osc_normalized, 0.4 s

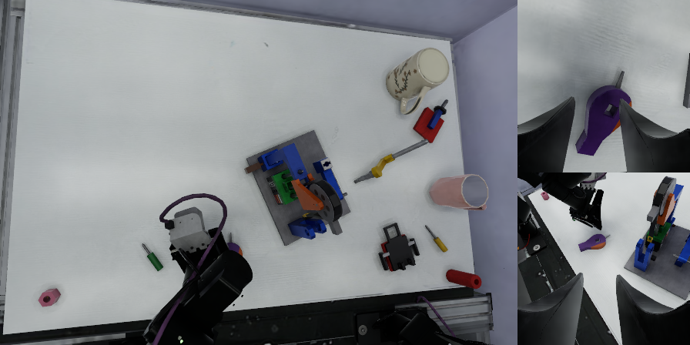R 93 -156 321, 50 84 -21, 83 -54 -14, 31. L 215 141 51, 54 -15 -83, 28 -90 34, 43. Camera 297 199 700, 12 -23 -97, -2 -97 23

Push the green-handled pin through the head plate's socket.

[0.000, 0.000, 0.000, 0.000, 0.000, 0.000, 0.23, -0.139, 0.246, 0.018, 0.199, 0.053, 0.216, -0.05]
